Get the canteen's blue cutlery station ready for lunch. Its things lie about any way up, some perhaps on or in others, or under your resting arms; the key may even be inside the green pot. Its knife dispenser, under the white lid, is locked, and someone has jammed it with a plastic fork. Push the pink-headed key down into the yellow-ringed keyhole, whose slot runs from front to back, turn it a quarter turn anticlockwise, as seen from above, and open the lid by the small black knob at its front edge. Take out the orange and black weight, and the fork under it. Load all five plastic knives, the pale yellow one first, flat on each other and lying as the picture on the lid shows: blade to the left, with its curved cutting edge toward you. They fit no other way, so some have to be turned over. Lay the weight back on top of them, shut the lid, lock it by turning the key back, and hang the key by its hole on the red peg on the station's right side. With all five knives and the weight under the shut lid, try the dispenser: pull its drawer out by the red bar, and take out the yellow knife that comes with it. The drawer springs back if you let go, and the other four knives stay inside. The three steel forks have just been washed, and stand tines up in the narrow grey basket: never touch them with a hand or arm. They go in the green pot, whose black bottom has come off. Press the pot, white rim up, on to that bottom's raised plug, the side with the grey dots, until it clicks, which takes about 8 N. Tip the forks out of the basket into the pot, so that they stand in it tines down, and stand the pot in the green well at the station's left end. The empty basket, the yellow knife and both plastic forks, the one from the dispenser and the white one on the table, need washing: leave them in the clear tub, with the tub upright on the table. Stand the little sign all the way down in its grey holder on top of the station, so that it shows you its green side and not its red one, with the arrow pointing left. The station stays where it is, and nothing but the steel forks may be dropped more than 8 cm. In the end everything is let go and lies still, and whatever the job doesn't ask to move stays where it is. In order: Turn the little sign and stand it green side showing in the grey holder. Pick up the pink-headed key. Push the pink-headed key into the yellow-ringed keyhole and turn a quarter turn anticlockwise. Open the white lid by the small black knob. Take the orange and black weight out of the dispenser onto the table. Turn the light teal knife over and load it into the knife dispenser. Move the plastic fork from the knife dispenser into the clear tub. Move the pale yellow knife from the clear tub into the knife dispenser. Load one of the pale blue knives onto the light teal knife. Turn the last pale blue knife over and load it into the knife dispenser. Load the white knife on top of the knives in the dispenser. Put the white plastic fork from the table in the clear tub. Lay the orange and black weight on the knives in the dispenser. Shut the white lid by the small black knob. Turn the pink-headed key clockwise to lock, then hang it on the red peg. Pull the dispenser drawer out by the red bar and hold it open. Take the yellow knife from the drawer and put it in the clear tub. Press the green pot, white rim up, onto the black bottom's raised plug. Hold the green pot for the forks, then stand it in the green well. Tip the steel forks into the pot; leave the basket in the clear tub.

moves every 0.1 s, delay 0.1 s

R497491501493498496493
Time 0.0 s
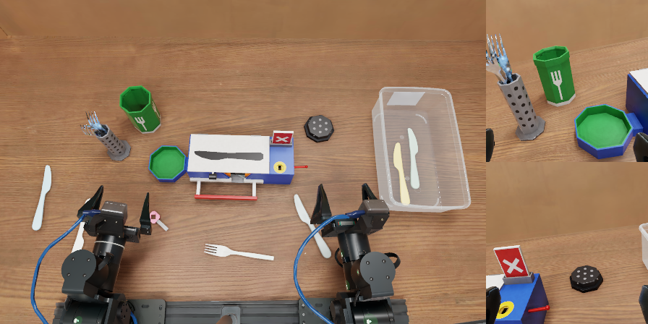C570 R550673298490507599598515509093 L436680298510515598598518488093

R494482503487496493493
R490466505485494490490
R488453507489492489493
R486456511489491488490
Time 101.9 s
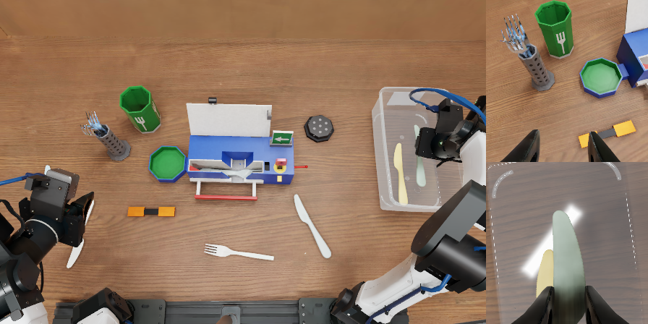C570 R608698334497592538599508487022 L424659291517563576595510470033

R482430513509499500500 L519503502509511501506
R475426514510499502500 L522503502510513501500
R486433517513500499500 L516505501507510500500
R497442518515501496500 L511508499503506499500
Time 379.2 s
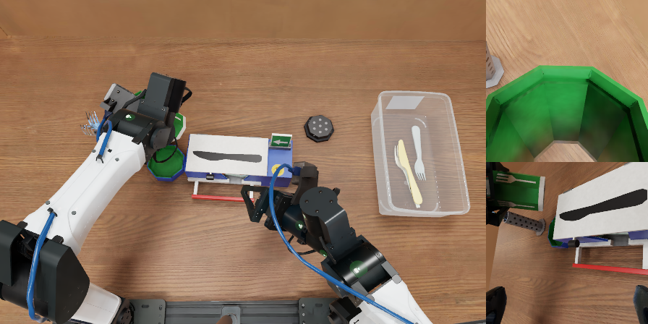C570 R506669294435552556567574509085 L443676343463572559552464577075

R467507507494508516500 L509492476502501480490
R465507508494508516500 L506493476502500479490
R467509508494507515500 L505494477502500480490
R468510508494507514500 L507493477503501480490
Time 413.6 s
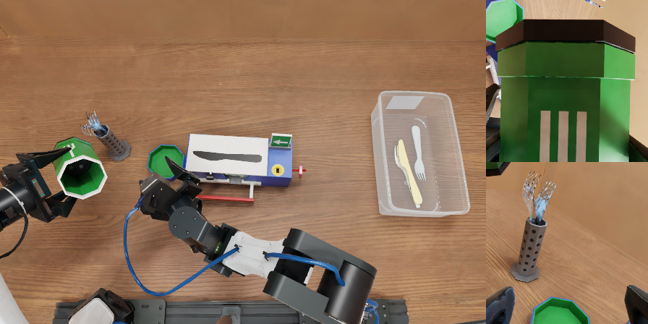C570 R450677308440514578572469561074 L422651302551547572480426564072

R468515523497499511500 L460507501503485499490
R478517517496499507500 L471507500501489498490
R478517517496499507500 L471510500500489497490
R474514519496500510500 L467513501501487497490
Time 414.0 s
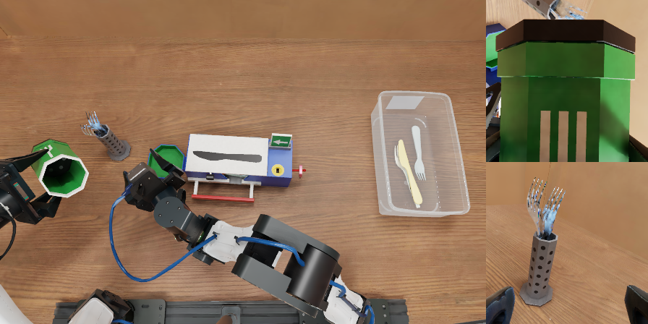C570 R440680314438509578575478563074 L411653303541546579472424558072

R469517523496499511500 L460517500501484497490
R480519517496500507500 L472514499500488496490
R481518517497500507500 L472516498499488495490
R479515517497500508500 L470518499500487496490
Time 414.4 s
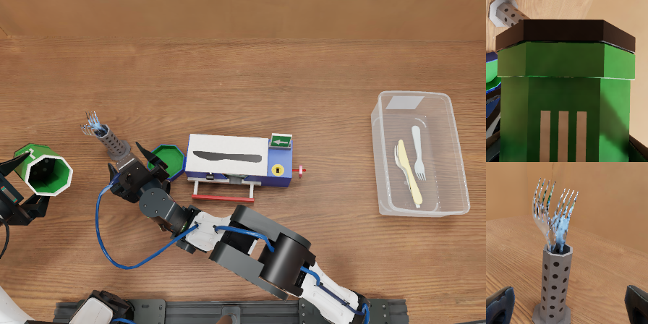C570 R430683319436505577576489564074 L401658303530543585465422552072

R477517518497499508500 L467520498500486496490
R482519516497499506500 L473519498499488495490
R489517513497500504500 L479515498498490495490
R495520509498500502500 L486509498498493497490
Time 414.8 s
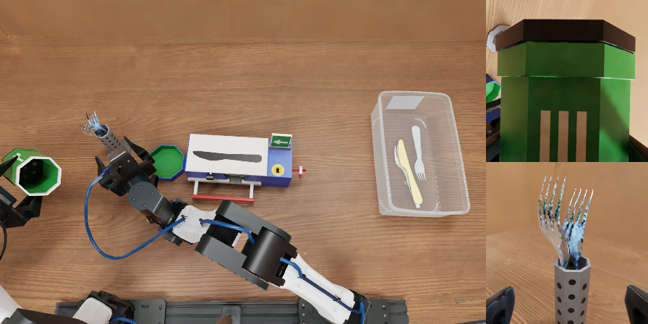C570 R422685324435500576576497565074 L393663304521541589458422546072

R499522506 L491505497498495498490
R501525505 L492503497499496499490
R502524505 L492503497499497500490
R502521505 L493503498499497500490
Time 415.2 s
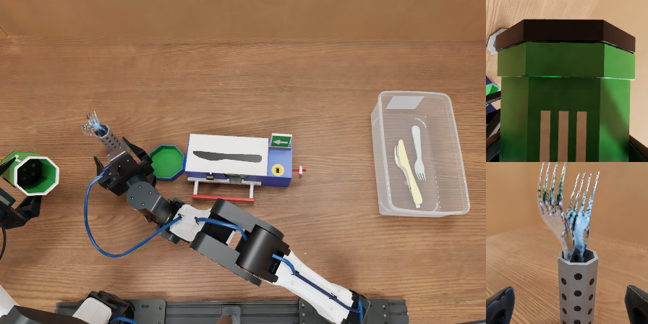C570 R420689325435500576576500565074 L391664303520541589454424546072

R502518505 L493503498
R503519505 L494502498
R503519505 L496502499
R504517504 L498502500
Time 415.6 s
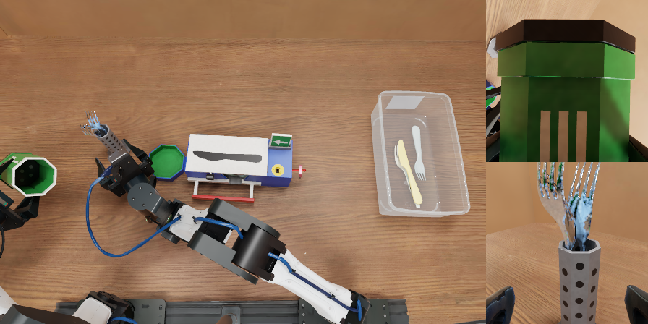C570 R420691325435500576576500565074 L390664303518542589453424545072

R504514504
R504512504
R504512504
R504512504
R504512504
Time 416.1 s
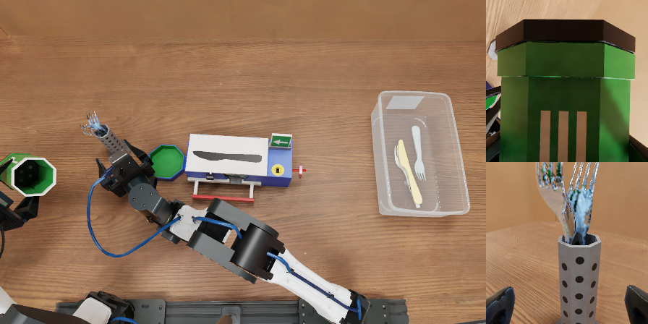C570 R420692325435500576576500565074 L390665303517542589453424545072

R503511503
R502506502
R501502500
hold
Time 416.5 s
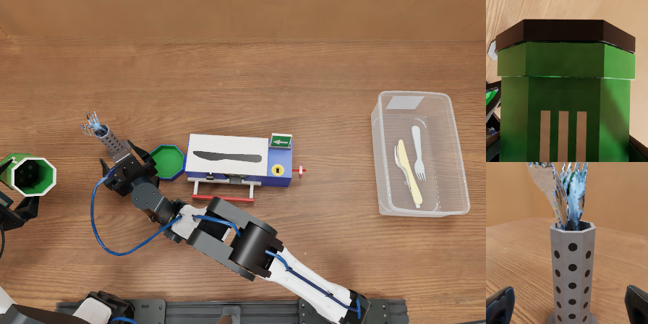C570 R421695326435501576576499565074 L389665303517542589453424545072

hold
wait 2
R495501508500501500500
R490501515500502500500
R488501520
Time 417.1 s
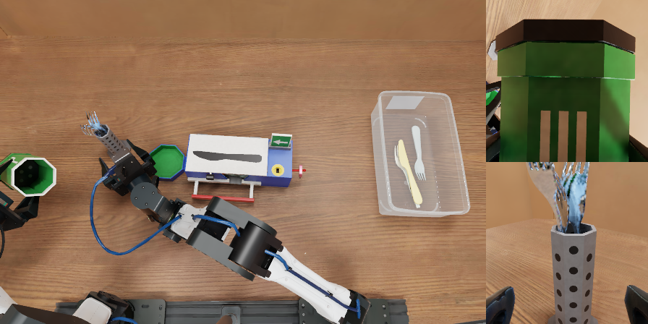C570 R420695327436500576576500564074 L389665303517542589453424545072

R491500518499503500500
R495499511
R495499508
R494500508
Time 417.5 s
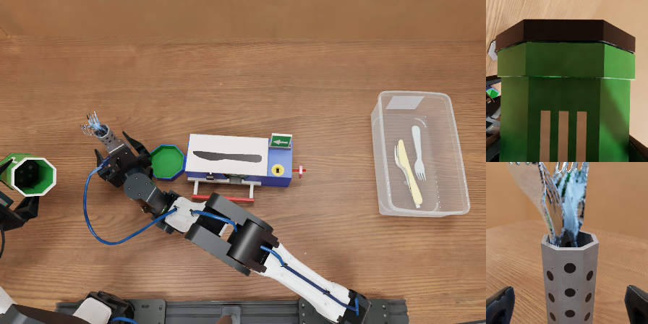C570 R417695332437500578578500563074 L389665303517542589453424545072

R494502509
R496502510
R496501509
R495501509
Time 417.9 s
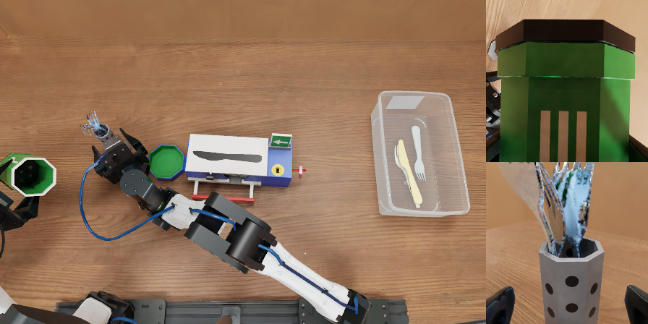C570 R415695334437501578578500563074 L389665303517542589453424545072

R495501507
R497501504
R498502502
R499501501
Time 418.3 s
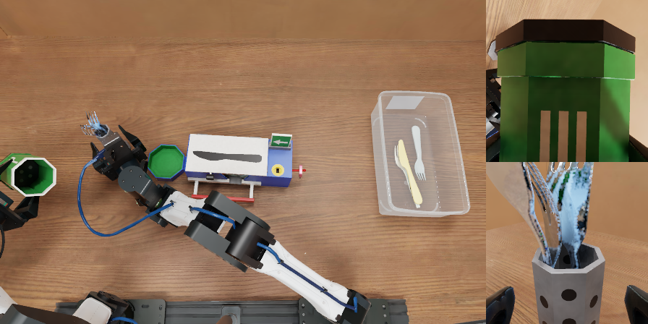C570 R414695336438500578578500562074 L389665303517542589453424545072

R499501501
R499502501
hold
hold
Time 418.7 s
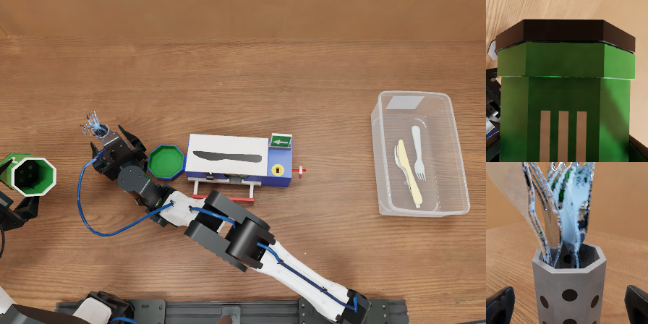C570 R414695336438501578578500562074 L389665303517542589453424545072

hold
hold
hold
hold
R500500501501500500460
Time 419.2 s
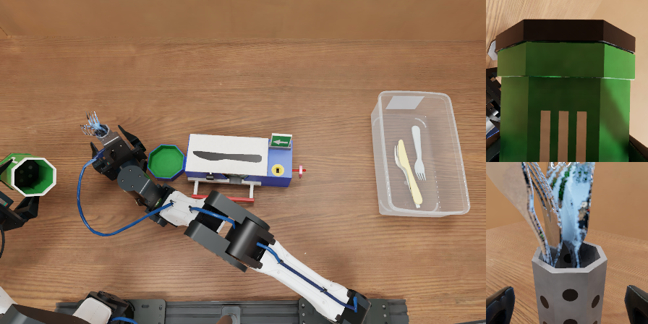C570 R413695336438501578578500562074 L389665303517542589453424545072

R500500500500500500460
R500500500500500500460
R500499500500500500464
R500499500500500500464
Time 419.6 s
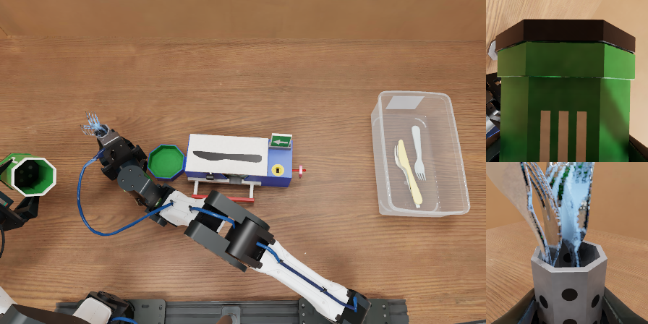C570 R413696336438501578578500562037 L389665303517542589453424545072

R500499500500500500464
R501484499
R501469499
R501469499
R504459494498499501490
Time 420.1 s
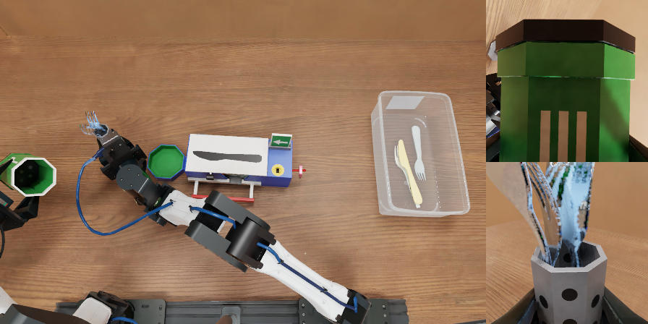C570 R413695336438503578578499562037 L389665303517542589453424545072

R508449488496498503490
R514446477490495505490
R516444468486494509490
R517441463483492512490
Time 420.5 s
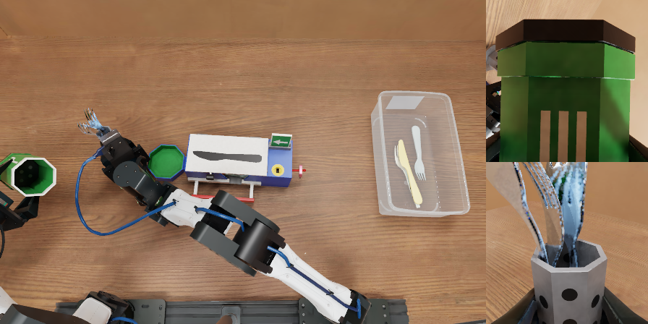C570 R417694333437517576577500564037 L389665303517542589453424545072

R516440459482492514490
R515442455481491514490
R514447452479491513490
R514450451479490513490
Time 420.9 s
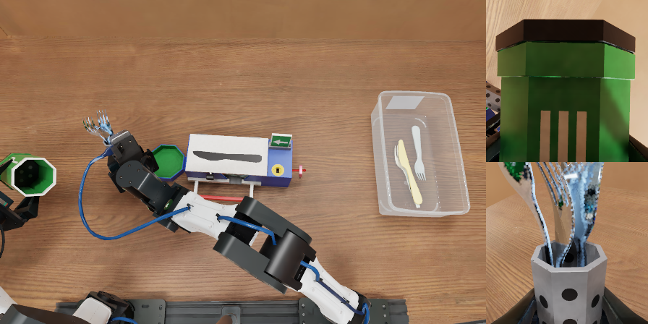C570 R424688323433533566573517566037 L389665303517542589453424545072

R515452452479490514490
R515454452478490513490
R516456451477490512490
R513458456480491512490 L511506507500501500490
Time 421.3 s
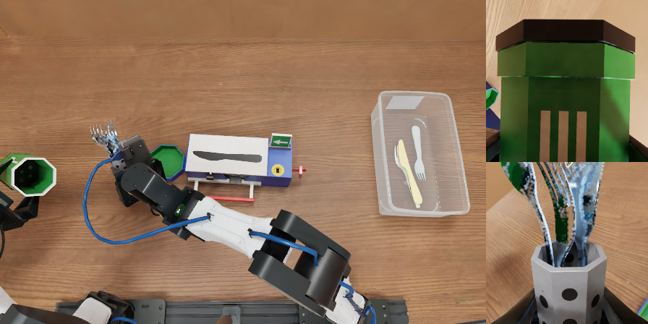C570 R431682310427546551568537564037 L389665303517542589453424545072

R511460460483492512490 L523512515500503500490
R511465463485493510490 L534516519499504498490
R509471471489494508490 L525509512
R509471472490494508490 L524508509499502498490
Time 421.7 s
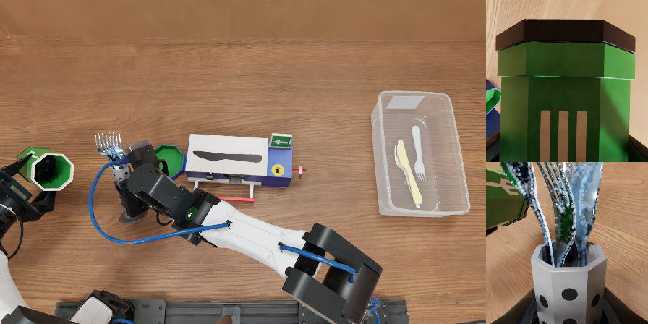C570 R435677301422551536562552558037 L397670308522541588456423547072

R511471470489494508490 L527510511500504500490
R514470467487494507490 L535513513500507500490
R510470474491495508490 L525508509500504499490
R511468471489494508490 L524508507500506499490
